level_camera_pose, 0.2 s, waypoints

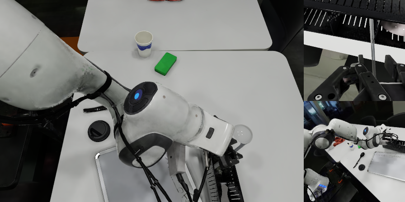R 218 532 126, 71 69 -10, -6 21 98, 40. Camera 682, -1 89 46, 100 1 0
R555633281571569490494521598040

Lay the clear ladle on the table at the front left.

R555634281571569489494521597040
